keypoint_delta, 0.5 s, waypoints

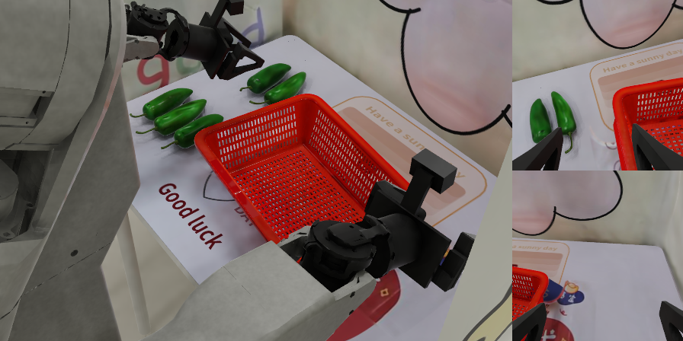R 225 601 525, 71 38 59, 65 -2 -76, 89. L -9 659 973, 80 45 39, 39 10 -92, 55. Base. Head 0 61. Camera 870, 0 70 72, 100 0 0

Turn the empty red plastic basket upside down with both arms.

R500500500500500500500500500 L589502513476529412555495425 B500500500
